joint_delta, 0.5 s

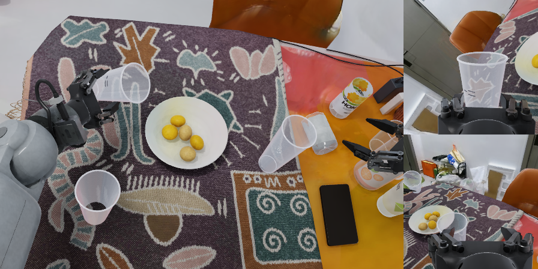R joints 10 0 -83 103 70 12 -12, 489 -321 231, 71 50 -50, 57 -82 1, 88. L joints 42 -61 -3 -71 20 -7 22, 645 150 126, 74 -53 -41, -64 -40 -65, 66. Camera 153 212 865, 44 -28 -85, -12 -96 25

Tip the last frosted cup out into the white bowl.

R500500500500500500500501 L490495422620309424608494
